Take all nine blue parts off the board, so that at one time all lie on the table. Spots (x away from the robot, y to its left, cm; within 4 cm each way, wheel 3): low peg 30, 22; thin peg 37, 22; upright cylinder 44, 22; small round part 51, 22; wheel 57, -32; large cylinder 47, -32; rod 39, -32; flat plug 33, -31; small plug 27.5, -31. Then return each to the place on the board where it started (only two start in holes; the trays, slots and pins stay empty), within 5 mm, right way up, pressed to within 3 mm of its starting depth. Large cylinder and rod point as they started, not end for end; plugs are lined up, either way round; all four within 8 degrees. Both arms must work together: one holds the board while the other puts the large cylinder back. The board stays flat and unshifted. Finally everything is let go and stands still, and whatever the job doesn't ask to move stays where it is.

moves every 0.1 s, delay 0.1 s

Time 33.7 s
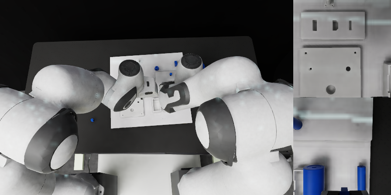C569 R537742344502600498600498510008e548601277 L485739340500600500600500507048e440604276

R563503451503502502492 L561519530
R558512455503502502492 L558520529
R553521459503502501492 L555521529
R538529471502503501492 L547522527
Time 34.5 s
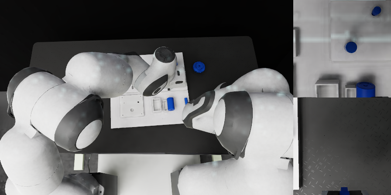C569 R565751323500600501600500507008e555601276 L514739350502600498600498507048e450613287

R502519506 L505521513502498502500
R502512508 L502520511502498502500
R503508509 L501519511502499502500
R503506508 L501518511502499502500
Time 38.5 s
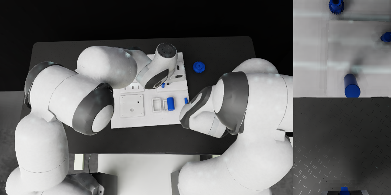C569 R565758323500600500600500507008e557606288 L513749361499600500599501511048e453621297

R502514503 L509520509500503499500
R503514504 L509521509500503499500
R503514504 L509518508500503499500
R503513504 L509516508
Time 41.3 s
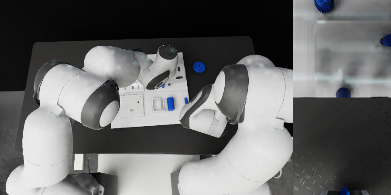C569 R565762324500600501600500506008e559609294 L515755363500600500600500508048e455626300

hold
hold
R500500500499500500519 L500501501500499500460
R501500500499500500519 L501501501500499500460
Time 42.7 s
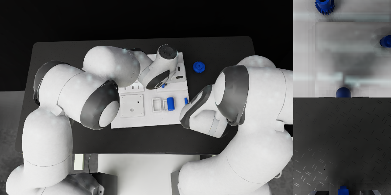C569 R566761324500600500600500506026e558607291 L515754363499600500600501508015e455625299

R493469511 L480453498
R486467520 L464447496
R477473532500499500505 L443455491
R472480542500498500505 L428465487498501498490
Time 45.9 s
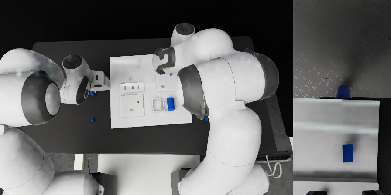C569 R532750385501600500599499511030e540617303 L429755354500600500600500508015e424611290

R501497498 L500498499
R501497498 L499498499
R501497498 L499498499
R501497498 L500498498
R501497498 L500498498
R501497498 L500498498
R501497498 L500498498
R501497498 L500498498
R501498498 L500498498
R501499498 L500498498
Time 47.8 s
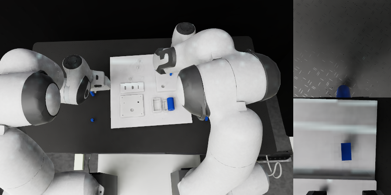C569 R532749385501600500599499511030e541616303 L429755354500600500600500508015e424611290

R500505527500495501500 L499509500
R500509535500496501500 L499511500
R499513534 L499511501
R497523528 L500512502
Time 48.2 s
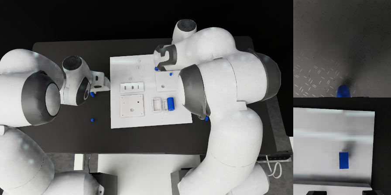C569 R533747390501600501599499513030e541618304 L429755353500600501600500508015e424611290

R497530521 L500513503
R496533515 L501513503
R496531514 L501514503
R496526514 L501514503
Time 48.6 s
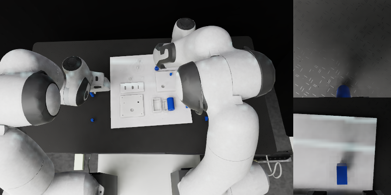C569 R533751391501600499599499514030e541621307 L429755353500600501600500508015e424611290

R496523515 L501515503
R497521514 L500515503
R497521514 L500515504
R497521513 L500515504
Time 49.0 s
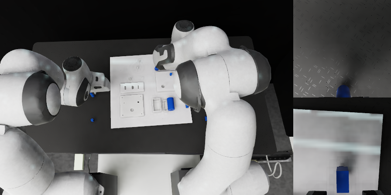C569 R533755391501600499599499514030e540623309 L429755352500600501600500508015e424611290

R497519513 L501515504
R496517513 L501514504
R496514514 L501514504
R496513514 L501513504
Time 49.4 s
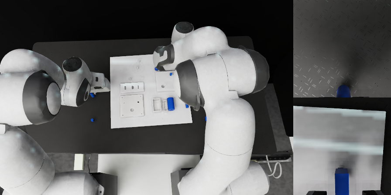C569 R533757391501600499599499514030e540624310 L429756352500600501600500508015e424611291

R496512514 L501513504
R497512513 L501512505
R497512511 L501510505
R498510508 L501510505
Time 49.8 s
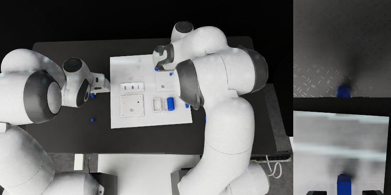C569 R532759394500600500599500515030e540626312 L429757352500600501600500507015e424611291

R499506505 L501510505
R500501502 L501510505
R500497500 L501510505
R500495498 L501510505
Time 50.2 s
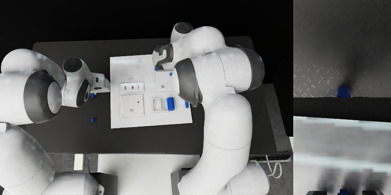C569 R532761395500600500599500515030e540628314 L429757352500600501600500507015e424611291

R500495497 L501510505
R500496497 L501510505
R500496497 L501510505
R500496497 L501510505
R500496497 L501510505
R500496496 L501510505
R500497496 L501510505
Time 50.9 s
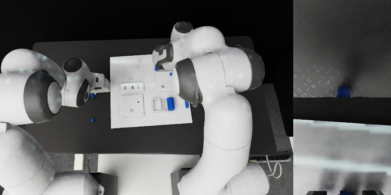C569 R532761396500600501599500515030e540628314 L429757352500600501600500507015e424611291

R500498495 L501510505
R500499495 L501510505
R500500496 L501510505
R500500497 L501510505
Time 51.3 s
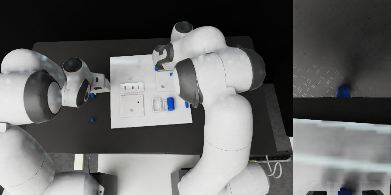C569 R532760395500600500599500515030e540628313 L429757352500600501600500507015e424612291

L501510505
L501510505
L501510505
L501510505
L500505503
L500500501
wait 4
R500500501500500500469 L500500501499500500519
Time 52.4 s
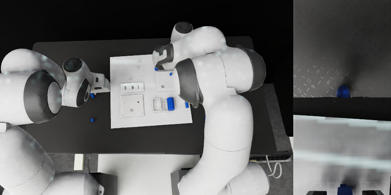C569 R532760395500600500599500515030e540627313 L429757352500600501600500507015e424612291

R500500501500500500469 L500500501499500500519
R500500501500500500484 L500500501499500500518
R500500501500500500489
R500500501500500500489
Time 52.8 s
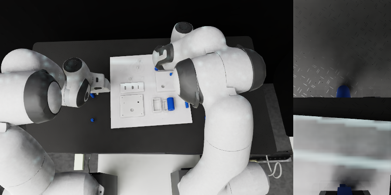C569 R532760395500600500599500515011e540627313 L429757352500600501600500507034e424612291

R500500501500500500489
hold
R500494501 L500493501
R500489501 L500487501
R501477497 L504475501
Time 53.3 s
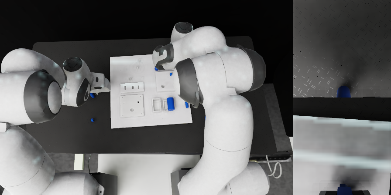C569 R532759395500600500599500515011e541626312 L429757353500600500600500507034e424611291

R503468493 L507463501
R512465475 L525459503
R520467457 L543459505
R530475439 L561467506
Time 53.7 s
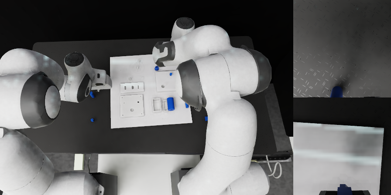C569 R532752394499600500599501515011e541622309 L432751355499600499600501506034e425609288

R535482429 L573476507
R537489426 L578485508
R537493425 L578490510
R535496426 L576495512
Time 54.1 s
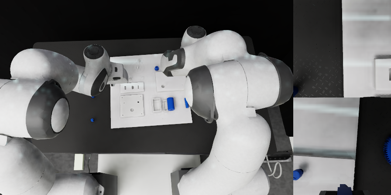C569 R543747373499600498599501515011e546612297 L456744359499600501600501506034e433608286

R534496428 L574500514
R534498429 L574503516
R533499430 L574505517
R532503434 L575505518
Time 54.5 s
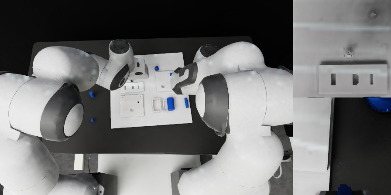C569 R553748356500600498599501515011e550606289 L475743363500600501600500507034e439611288

R530506438 L576504518
R524512452 L577504518
R518518464 L577504518
R510519481 L574505518
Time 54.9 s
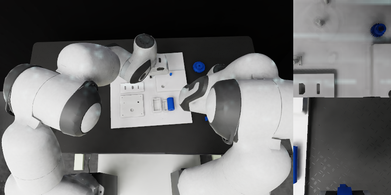C569 R563751337499600498599501515011e554604284 L500743369500600500600500507034e449618294

R504519493 L571506517
R501516500 L561508516
R500514503 L552509514
R501511503 L538510511
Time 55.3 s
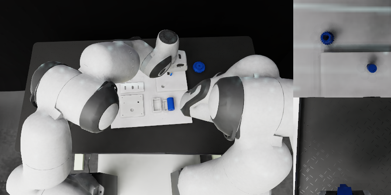C569 R564754334499600499599501515011e555604285 L517744373500600500600500507034e456625298

R502509504 L526510509
R502508505 L515506506
R502507505 L508502504
R502507504 L505499502
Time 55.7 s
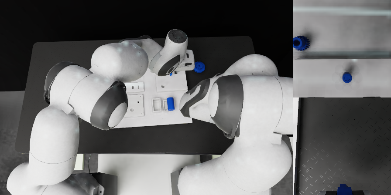C569 R564754334499600500599501515011e555605287 L524748375500600499600500507034e460630301

R502506504 L504497500
R501504504 L503497499
R501502504 L502498498
R500500503 L501499498
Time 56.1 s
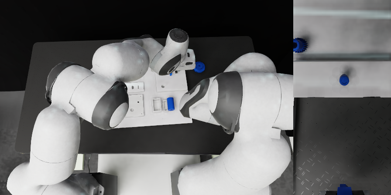C569 R564757335500600500599500515011e555606289 L526747376500600500600500507034e461631302

hold
hold
R499498499 L498499500
R500498499 L498499500
